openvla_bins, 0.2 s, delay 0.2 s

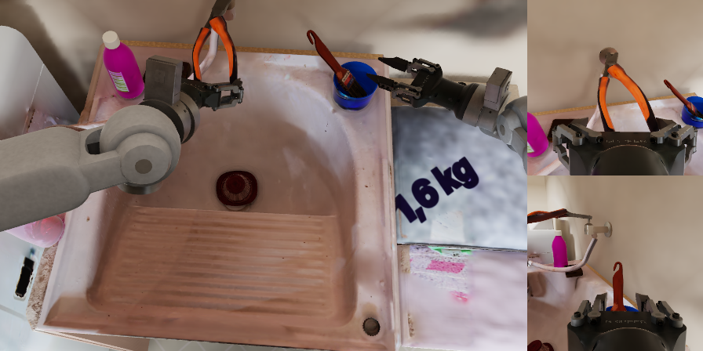R 225 -213 944, -80 -43 43, 57 -76 31, 43. L -91 -179 831, 20 -49 85, 97 22 -10, 102. Camera 910, 0 -40 -92

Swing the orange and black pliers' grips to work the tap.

128 128 128 128 128 128 110 104 116 133 128 140 157 255
